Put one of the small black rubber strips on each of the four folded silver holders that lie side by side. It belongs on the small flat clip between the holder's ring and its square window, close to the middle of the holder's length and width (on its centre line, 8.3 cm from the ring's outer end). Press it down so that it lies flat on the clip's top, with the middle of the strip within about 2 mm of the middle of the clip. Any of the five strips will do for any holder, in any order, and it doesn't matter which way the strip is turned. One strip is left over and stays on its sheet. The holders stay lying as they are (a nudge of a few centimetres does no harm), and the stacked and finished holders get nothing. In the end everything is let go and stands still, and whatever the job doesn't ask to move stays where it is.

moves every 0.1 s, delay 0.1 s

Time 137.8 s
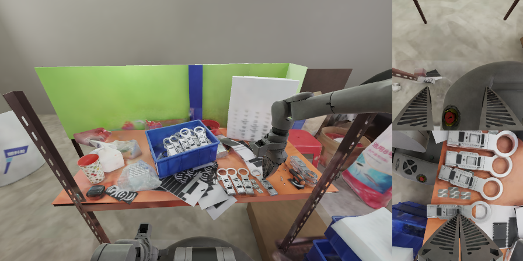C530 R580642384497600506472494596000e611528311 L449706338501593536600500496119e440602228 E500530

R496504500
R495505499
R495505499e497495503
R496505500e497494503
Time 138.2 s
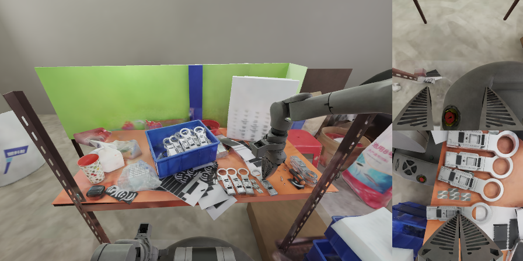C530 R579644384498600505473494596000e611528311 L449706338501593536600500496119e440602228 E500530

R496500504
R497501503
R498503502
R499503501
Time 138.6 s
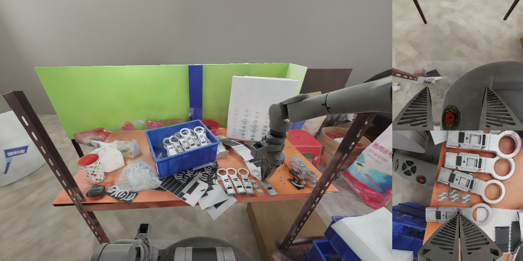C530 R578645384498600505473494596000e610527312 L449706338501593536600500496119e440602228 E500530

R499502500
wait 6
R500494500
R500487500
R502470496500500500518
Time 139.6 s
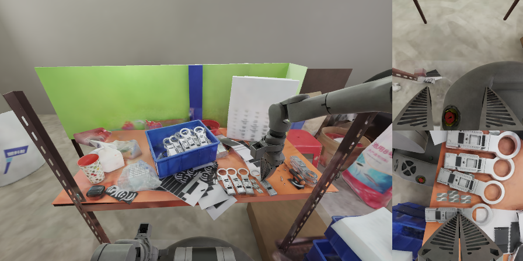C530 R578644384497600506472494596000e610526311 L449706338501593536600500496119e440602228 E500530

R504456493500500500518
R507448490501501500532
R508448486501501500521
R506467493501501500511e509475488
